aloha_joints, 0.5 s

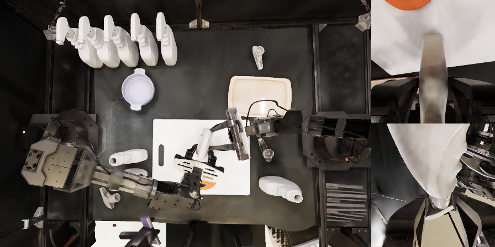R joints -13 6 55 155 73 13, -4 -32 216, -23 96 15, -97 -24 2, 30. L joints -19 31 -11 -146 -76 -104, -32 -22 96, 52 -14 -85, 25 97 -1, 38. Camera 2 -16 856, 7 7 -100, 1 -100 -7
[-0.326, 0.543, -0.194, -2.549, -1.333, -1.817, 0.66, -0.225, 0.100, 0.966, 2.698, 1.270, 0.233, 0.52]

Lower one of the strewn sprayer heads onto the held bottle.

[-0.326, 0.543, -0.194, -2.548, -1.333, -1.817, 0.00, -0.230, 0.102, 0.966, 2.689, 1.273, 0.234, 0.82]
